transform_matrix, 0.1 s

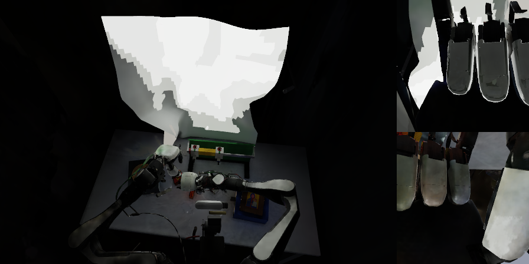R 369 63 64, -37 11 -92, -28 -96 0, 37, tips 44 102 69, 47 40 77, 26 76 7, 41 75 -8, 54 72 -21. L 395 115 285, -10 -78 -62, 99 -13 0, 44, tips 45 -105 69, 44 -35 72, 25 -71 7, 30 -78 -18, 50 -69 -22. Camera -93 22 1288, 56 0 -83, -2 -100 -2
right matrix: 0.885 -0.283 -0.370 0.369 -0.259 -0.959 0.114 0.063 -0.388 -0.005 -0.922 0.064; gripper: 0.037; thumb: 0.044 0.102 0.069; index: 0.047 0.040 0.077; middle: 0.026 0.076 0.007; ring: 0.041 0.075 -0.008; little: 0.054 0.072 -0.021
left matrix: 0.081 0.992 -0.098 0.395 0.610 -0.127 -0.782 0.115 -0.788 0.004 -0.616 0.285; gripper: 0.044; thumb: 0.045 -0.105 0.069; index: 0.044 -0.035 0.072; middle: 0.025 -0.071 0.007; ring: 0.030 -0.078 -0.018; little: 0.050 -0.069 -0.022

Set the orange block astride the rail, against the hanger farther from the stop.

right matrix: 0.886 -0.279 -0.370 0.369 -0.257 -0.960 0.110 0.068 -0.386 -0.003 -0.923 0.060; gripper: 0.034; thumb: 0.044 0.103 0.070; index: 0.047 0.039 0.077
left matrix: 0.081 0.992 -0.098 0.395 0.610 -0.127 -0.782 0.115 -0.788 0.003 -0.616 0.285; gripper: 0.050; thumb: 0.045 -0.104 0.069; index: 0.044 -0.036 0.072
